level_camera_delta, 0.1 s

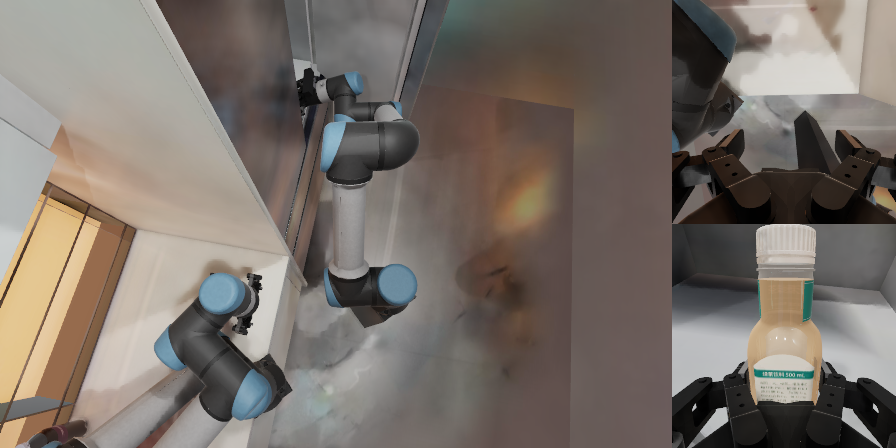R -192 1172 821, -90 44 5, 4 -4 100, 54. L -213 983 78, 0 100 0, 20 0 98, 85. Camera 2083, 0 96 29, 100 0 0

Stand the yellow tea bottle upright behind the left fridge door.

R459505496495488499460 L500500500500500500501
